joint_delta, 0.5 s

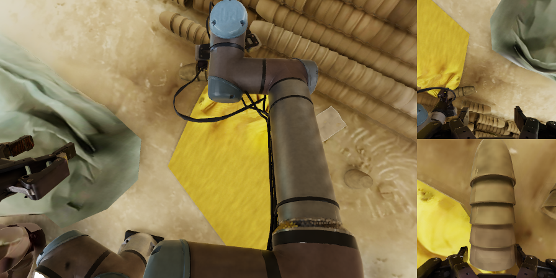R joints 96 -51 84 -123 -89 89, 677 3 25, 0 0 -100, 99 14 0, 72. L joints 71 -126 112 -103 -81 -16, 379 252 421, 47 -1 -88, 1 100 0, 72. Camera 425 -35 744, 2 9 -100, 17 -98 -9

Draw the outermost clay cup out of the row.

R500501500499500496493 L500500500500500500501
